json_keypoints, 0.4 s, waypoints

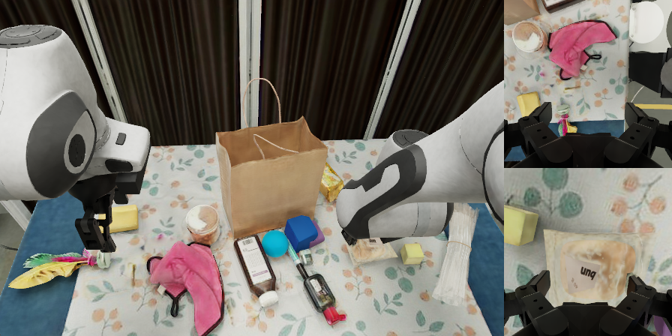R 445 -241 32, 1 0 -100, -30 95 0, 85. L 325 253 290, -3 0 -100, -100 -1 3, 85. Camera -9 29 818, 65 0 -76, 0 -100 0
{"right": {"points": [444.4, -240.9, 152.1, 460.7, -290.9, 32.2, 429.6, -190.7, 32.0]}, "left": {"points": [329.1, 253.7, 409.9, 272.9, 252.9, 291.6, 377.8, 253.7, 288.3]}}

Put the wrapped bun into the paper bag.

{"right": {"points": [452.0, -240.1, 134.8, 467.2, -289.9, 14.6, 436.7, -189.4, 15.0]}}
